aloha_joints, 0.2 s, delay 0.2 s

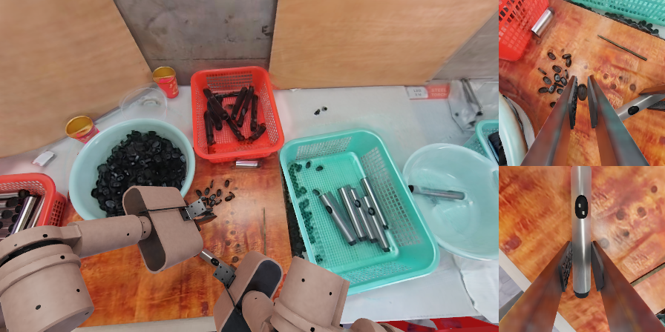R joints -28 113 24 -50 43 80 9, 429 102 33, 20 23 -95, 81 -59 3, 22. L joints -132 -79 139 -92 -45 80 9, 562 153 96, 25 -46 -85, -89 -46 -1, 12. Camera 458 75 638, 39 -5 -92, -5 -100 3
[-2.309, -1.375, 2.420, -1.610, -0.780, 1.398, 0.154, 0.14, -0.495, 1.964, 0.423, -0.873, 0.745, 1.394, 0.164, 0.27]

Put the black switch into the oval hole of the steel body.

[-2.355, -1.409, 2.428, -1.485, -0.879, 1.443, 0.401, 0.07, -0.495, 1.964, 0.423, -0.873, 0.745, 1.394, 0.164, 0.00]
